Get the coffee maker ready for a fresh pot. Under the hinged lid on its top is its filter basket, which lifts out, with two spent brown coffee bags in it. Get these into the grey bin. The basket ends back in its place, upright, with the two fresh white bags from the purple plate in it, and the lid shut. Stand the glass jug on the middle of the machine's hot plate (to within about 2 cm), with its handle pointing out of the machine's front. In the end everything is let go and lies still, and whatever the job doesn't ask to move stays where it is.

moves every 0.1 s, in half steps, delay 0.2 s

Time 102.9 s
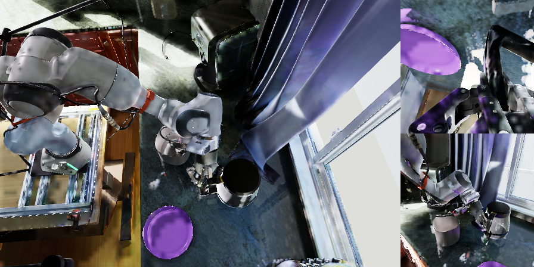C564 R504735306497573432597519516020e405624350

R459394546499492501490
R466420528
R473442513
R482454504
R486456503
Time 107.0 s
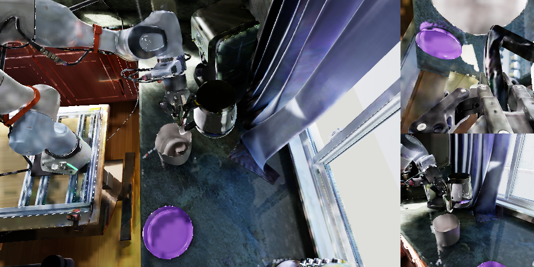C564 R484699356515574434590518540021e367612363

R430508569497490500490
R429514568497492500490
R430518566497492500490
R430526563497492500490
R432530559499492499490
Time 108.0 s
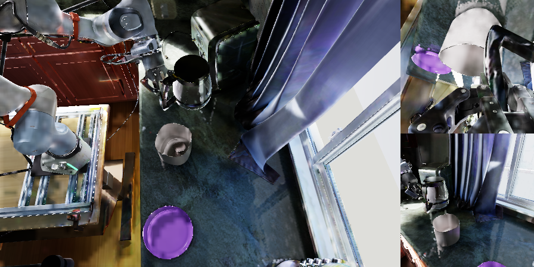C564 R466708386524573436582520554021e359612366

R449556556500492497490
R450558558501492499490
R457560556501492499490
R464554552500492500490
R472546542500494500490
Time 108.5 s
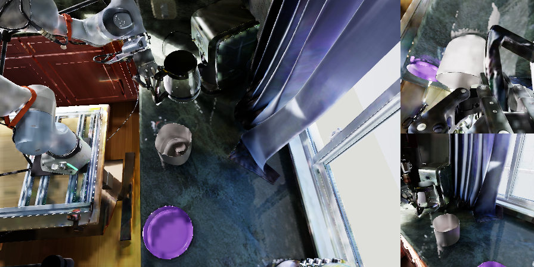C564 R456717399529573438578520560021e359613368

R480538534499494499490
R489528525
R498520521
R504514518
R508510517499498496490
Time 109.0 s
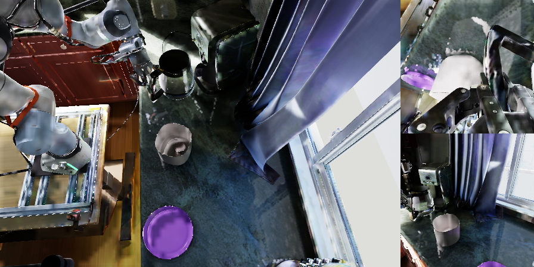C564 R451725406530574440575520563021e364613370

R510508516
R510508516
R507508516499498496490
R506506514
R506502509
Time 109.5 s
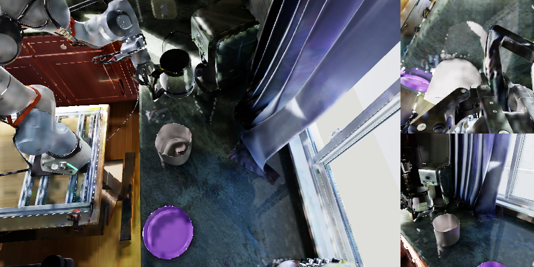C564 R452728410531574440574520564021e368613371

R504498504
R503496500
R501494499
R501494499
R500494497
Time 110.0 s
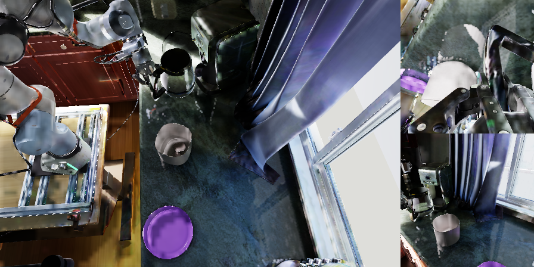C564 R452729412532574441574520564021e371614372

R500494497
R500496494
R500496494
R499498496
hold
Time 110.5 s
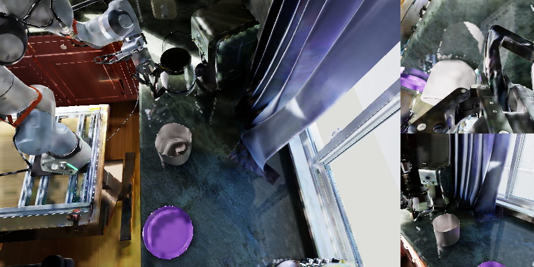C564 R453729412533573440574519564021e371614372

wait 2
R513502507
R525504514
R535508521
R541512524
R544516524
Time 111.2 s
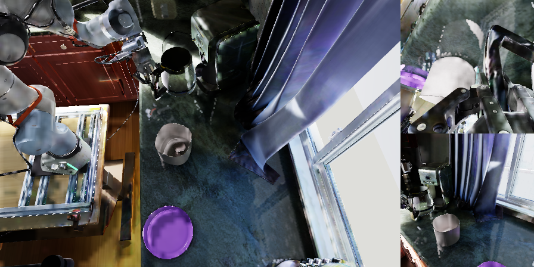C564 R454728412534572440574519565021e372614372

R545516523
R547516521
R548514523
R548512523
R547512524
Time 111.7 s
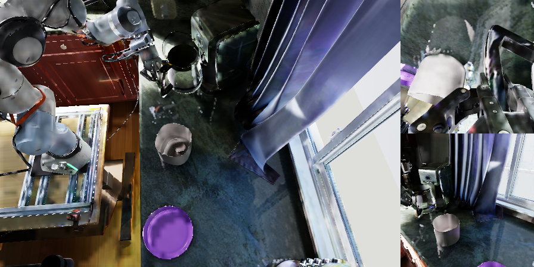C564 R461729416535572440574518565021e381616374

R547512524
R547512524
R548512523
R547512521
R545510523
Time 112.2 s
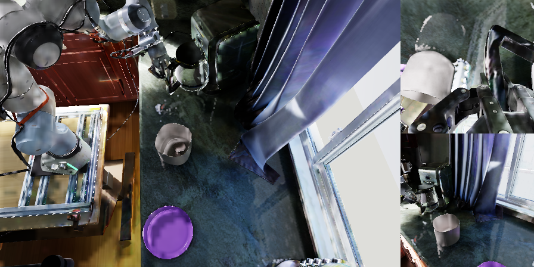C564 R469729420534572440574518565021e389619375

R544510524
R541510524
R539508523
R538508521499498504490
R537508520497496506490
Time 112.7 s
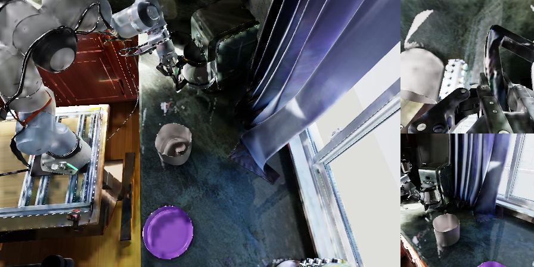C564 R477729424534573440575517564021e396622377

R535508519497496506490
R535508519497496506490
R535508519497496506490
R535510521499496507490
R537510523500496506490
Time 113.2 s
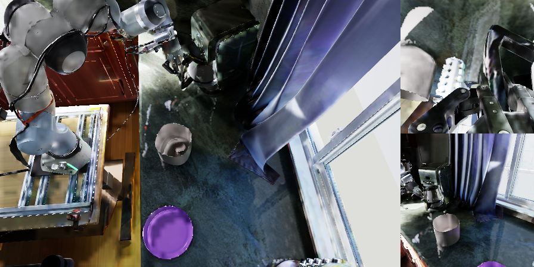C564 R483729426534572440575518563021e401625379

R537510523500496506490
R537510523499496504490
R538510521497496506490
R537510520499496504490
R535510516499494504490
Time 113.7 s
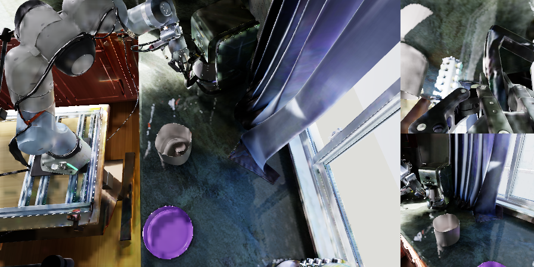C564 R489729429533573440576517563021e405629380

R527510510499494504490
R517510506497496506490
R510508504497496506490
R506508503497496506490
R503510503497496506518
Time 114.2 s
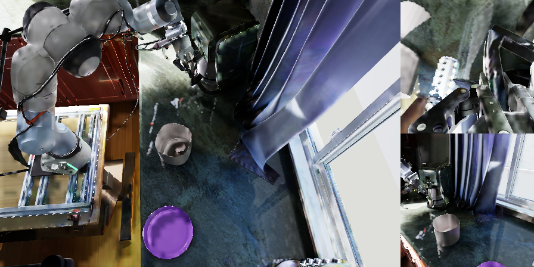C564 R493729431534573440575517564021e408631382

R503510503497496506518
R501510501499496504518
R500512500499496504510
R496518496
R496518496
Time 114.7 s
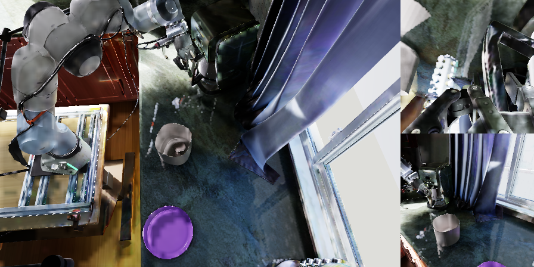C564 R494728431534573440574518564038e408631382

R494516497
R496514499
R494508500
R496504501
hold
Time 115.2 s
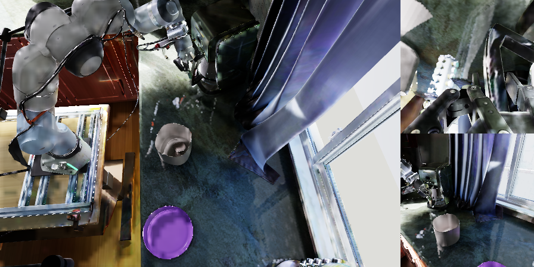C564 R494730431533572440574520565039e409632383

hold
R484494510
R469488520
R452482528
R438474534
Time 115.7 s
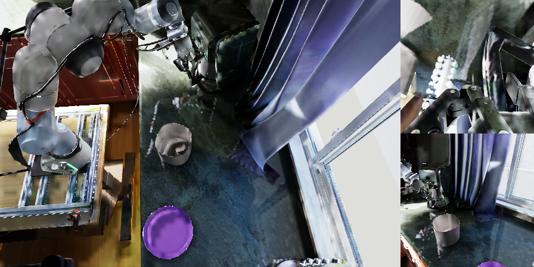C564 R494730432534573440573520565039e408632383

R429466522
R431462510499506499500
R436462498499506499500
R449466491497508497500
R456470487497508497500
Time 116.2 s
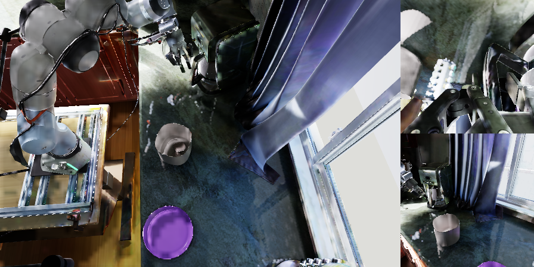C564 R485728439534574442571520567039e405630384

R462474487497506497500
R465478490499506499500
R465478490499506499500
R465478490499506499500
R466476491500506497500
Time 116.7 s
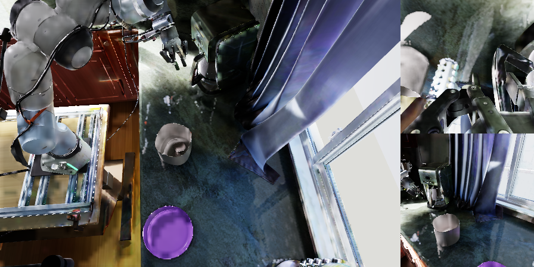C564 R479725439534574442572520567039e402628384

R468478490499506496500
R473480490499506496500
R479484490499506499500
R482486490499506499500
R484488490499506499500
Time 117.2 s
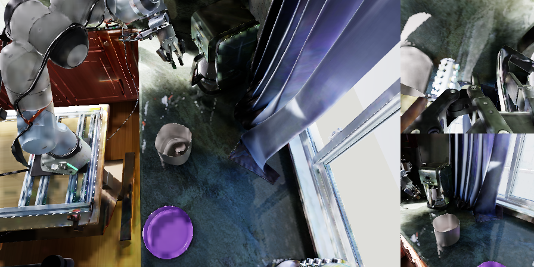C564 R477723439535574442572519567039e400626383

R484488490499506499500
R484488490499506499500
R487488493
R492492494
R496496496
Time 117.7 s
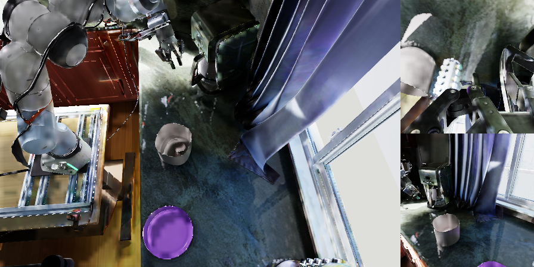C564 R476723438534573441573520566039e399626383

hold
hold
hold
hold
hold
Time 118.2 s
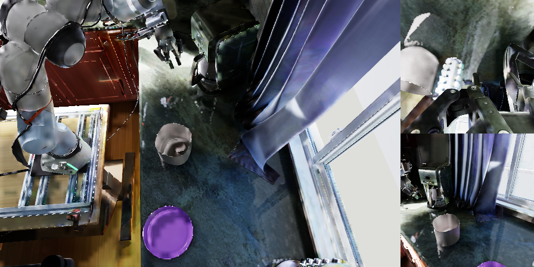C564 R474722438534573440574519565039e398625383

hold
hold
hold
hold
R501502504
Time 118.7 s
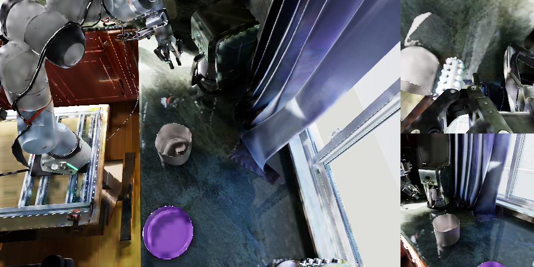C564 R474722437533573440574519565039e398625383

R501502504
R501502504
hold
hold
hold
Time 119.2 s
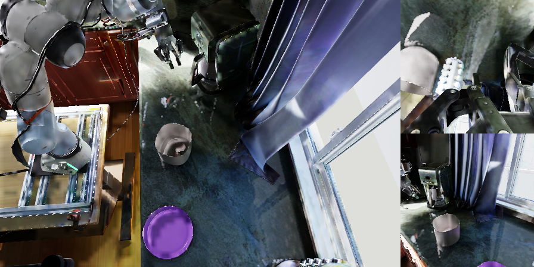C564 R474722437534573440574519565039e398625383

done
